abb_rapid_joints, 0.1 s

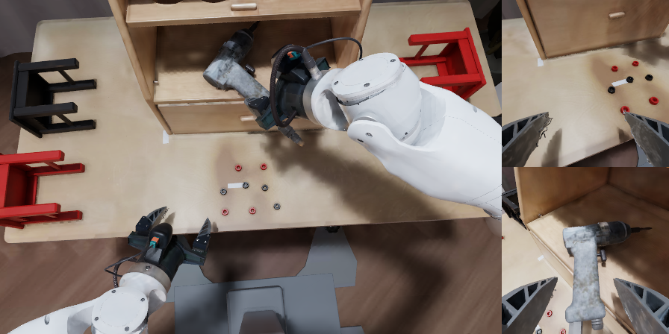R joints -31 -41 29 -112 88 54 -22, 499 -37 228, 53 49 -70, 68 -73 0, 67. L joints 80 -16 -20 -137 -61 5 46, 301 138 68, 72 -26 -65, -35 -94 0, 88. Camera 191 2 771, 29 -1 -96, -8 -100 -1
T_ROB_R: MoveAbsJ [-31.5,-41.0,29.5,-112.0,88.2,53.9,-22.2], vmax, fine, tool0;
T_ROB_R: g_MoveTo 67.3;
T_ROB_L: MoveAbsJ [79.9,-15.8,-19.8,-137.1,-61.2,5.4,46.5], vmax, fine, tool0;
T_ROB_L: g_MoveTo 87.8;

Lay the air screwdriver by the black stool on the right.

T_ROB_R: MoveAbsJ [-31.3,-41.1,29.3,-111.8,88.0,53.9,-22.0], vmax, fine, tool0;
T_ROB_R: g_MoveTo 66.5;
